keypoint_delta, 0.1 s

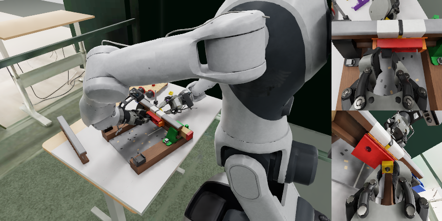R -18 606 812, -75 2 -66, -47 -72 51, 22. L -88 605 751, 65 51 57, 66 0 -75, 20. Camera 698, 0 60 80, 100 0 0

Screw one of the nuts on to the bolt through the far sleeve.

R500500500490482510508518491 L500500500487500515513500485
